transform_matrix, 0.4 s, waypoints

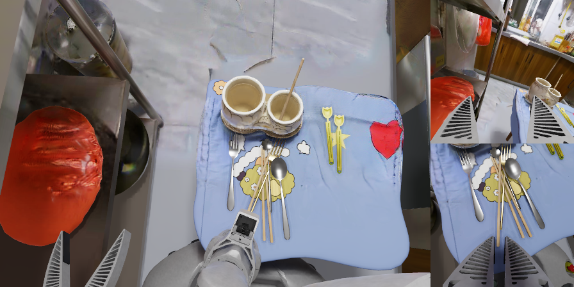R 353 3 28, 24 -8 -97, -28 -96 0, 19. L 333 257 230, 92 -1 -38, 11 -95 30, 119. Camera 374 3 857, 22 9 -97, 9 -99 -7
right matrix: 0.927 -0.284 0.245 0.353 -0.273 -0.959 -0.077 0.003 0.256 0.004 -0.967 0.028; gripper: 0.019
left matrix: 0.365 0.112 0.924 0.333 0.319 -0.948 -0.011 0.257 0.875 0.299 -0.381 0.230; gripper: 0.119

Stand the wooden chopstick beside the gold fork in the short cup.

right matrix: 0.926 -0.284 0.248 0.354 -0.274 -0.959 -0.073 0.005 0.258 0.000 -0.966 0.018; gripper: 0.020
